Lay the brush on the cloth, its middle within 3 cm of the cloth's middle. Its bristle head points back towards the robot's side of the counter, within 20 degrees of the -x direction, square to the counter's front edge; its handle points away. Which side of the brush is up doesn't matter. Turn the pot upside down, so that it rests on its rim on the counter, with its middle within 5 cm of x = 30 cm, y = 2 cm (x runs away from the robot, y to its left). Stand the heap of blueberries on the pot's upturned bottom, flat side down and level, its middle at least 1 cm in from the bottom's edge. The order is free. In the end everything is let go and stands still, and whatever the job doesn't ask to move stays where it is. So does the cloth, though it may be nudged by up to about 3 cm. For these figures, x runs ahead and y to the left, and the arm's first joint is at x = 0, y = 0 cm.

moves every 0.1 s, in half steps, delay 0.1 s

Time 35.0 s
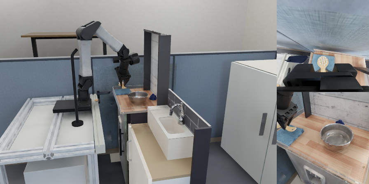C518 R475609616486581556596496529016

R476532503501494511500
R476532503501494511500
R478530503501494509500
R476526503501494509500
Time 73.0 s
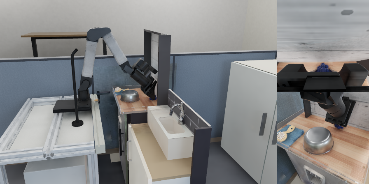C518 R526616580574566511515500401039

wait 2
R498476499
R498452499
R496420501
R508388503501502492500
R506368506502508482500
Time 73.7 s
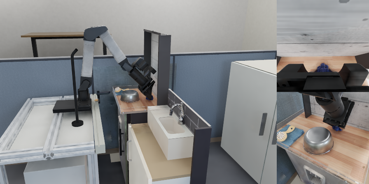C518 R520615579567573510515500401039

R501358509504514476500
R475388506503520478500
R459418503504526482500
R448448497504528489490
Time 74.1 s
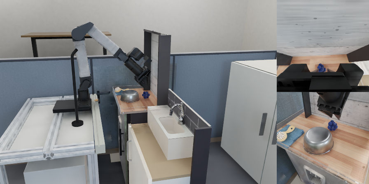C518 R514598581573568506509499400032

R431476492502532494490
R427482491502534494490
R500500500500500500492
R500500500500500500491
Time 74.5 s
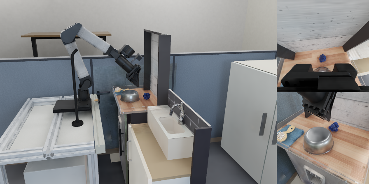C518 R503598581572569498499499400004

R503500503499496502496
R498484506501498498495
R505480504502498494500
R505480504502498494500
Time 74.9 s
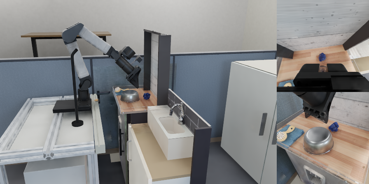C518 R503600581570572498500497400000

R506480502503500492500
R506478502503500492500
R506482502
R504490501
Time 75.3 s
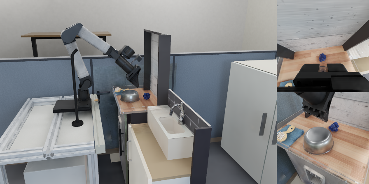C518 R503598581571570498500498400000

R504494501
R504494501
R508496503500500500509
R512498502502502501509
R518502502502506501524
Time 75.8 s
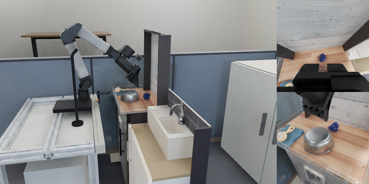C518 R503598581572570498500498400011

R525504502501508503514
R531506502503512503524
R537502504504512501514
R539504503504514499524
